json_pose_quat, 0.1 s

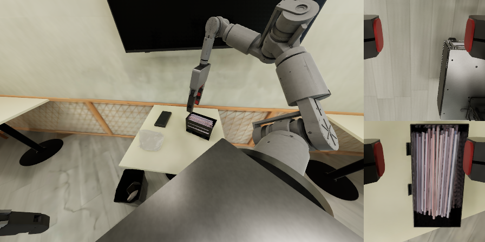R 576 -507 284, 12 4 -99, 36 -93 0, 106. L 458 419 173, -1 -4 -100, 0 -100 4, 106. Base. Head -38 42. Camera 121 -35 717, 58 -46 -67, -62 -78 0
{"right": {"position": [0.576, -0.507, 0.284], "rotation": [0.010, -0.981, -0.185, -0.062], "gripper": 0.106}, "left": {"position": [0.458, 0.419, 0.173], "rotation": [0.018, 1.000, -0.002, -0.006], "gripper": 0.106}, "base": [0.000, 0.000, 0.000], "head": [-0.661, 0.733]}

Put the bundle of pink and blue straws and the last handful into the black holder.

{"done": true}
